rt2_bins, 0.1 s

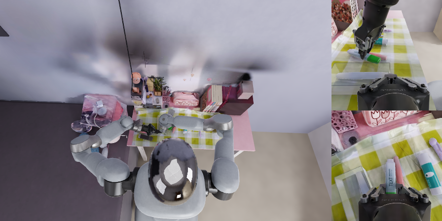R 496 -13 34, 34 -16 -93, -40 -92 1, 24. L 414 70 41, 2 -82 -57, -100 -3 0, 1. Camera -94 15 1361, 47 2 -88, 4 -100 0

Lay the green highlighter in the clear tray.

0 128 128 136 128 128 128 255 128 128 128 128 128 128 255
